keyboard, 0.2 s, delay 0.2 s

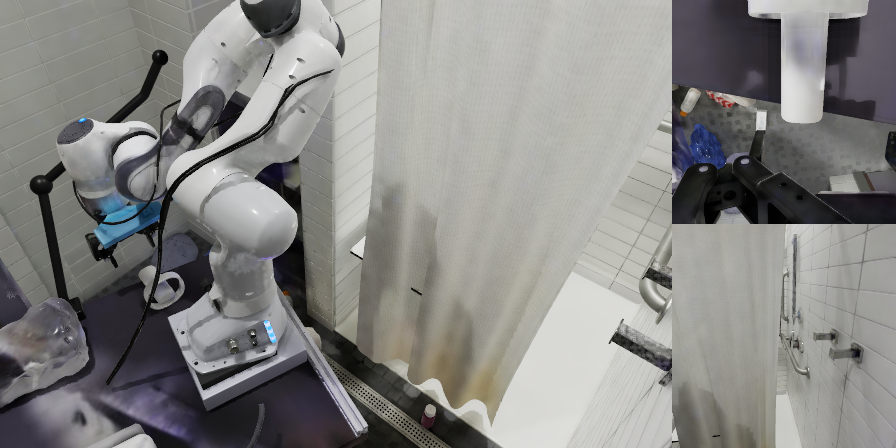R -454 879 799, 5 100 1, -77 5 -64, 82. Camera 1370, 0 70 72, 100 0 0

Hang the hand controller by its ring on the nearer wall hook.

> d6 f12 s2 k1 x13
